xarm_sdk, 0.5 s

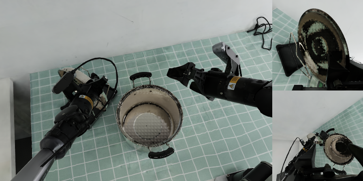R 278 -139 319, 65 50 -57, -13 -67 -73, 100. L 405 99 192, 77 -28 -58, 16 -79 60, 13. Camera 20 60 823, 45 -12 -88, -26 -97 0
right.set_servo_cartesian([278.4, -138.9, 318.9, -128.2, -22.2, -36.3])
right.set_gripper_position(847)
left.set_servo_cartesian([405.1, 99.4, 192.1, 134.0, -34.1, 41.4])
left.set_gripper_position(112)

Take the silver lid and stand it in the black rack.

right.set_servo_cartesian([277.2, -140.2, 316.4, -128.8, -22.4, -36.1])
right.set_gripper_position(850)
left.set_servo_cartesian([403.7, 102.5, 180.6, 135.6, -33.3, 41.3])
left.set_gripper_position(3)
